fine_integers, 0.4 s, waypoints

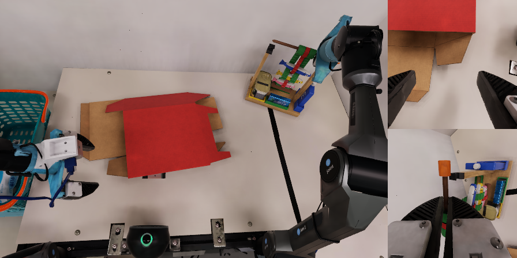R 488 -443 261, 62 -33 -71, -66 27 -70, 7. L 221 200 89, 16 -59 -79, -98 -19 -5, 92. Camera 2 -1 711, 47 -12 -88, -5 -99 10
48829,-44254,26084,-14270,21876,-9386,691,22077,19962,8924,20472,-17083,7391,9192

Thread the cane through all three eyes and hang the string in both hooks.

49005,-44314,23143,-14515,22190,-9003,0,22125,20015,8984,20571,-17013,7412,9222
